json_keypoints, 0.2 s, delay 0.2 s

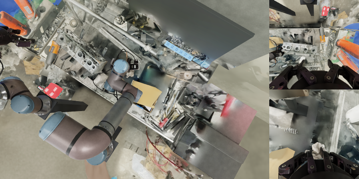R 577 -114 59, 22 6 -97, 97 8 22, 34. L 371 339 421, 51 -1 -86, 1 100 -1, 88. Camera 362 -325 1170, 10 7 -99, 54 -84 0
{"right": {"points": [550.9, -122.0, 176.3, 550.9, -116.6, 53.4, 603.2, -112.1, 65.4]}, "left": {"points": [310.8, 340.0, 524.8, 371.9, 392.7, 421.0, 371.0, 285.1, 421.6]}}

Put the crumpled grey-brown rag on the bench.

{"right": {"points": [550.3, -118.8, 168.4, 566.0, -112.0, 49.2, 585.5, -110.4, 53.5]}}
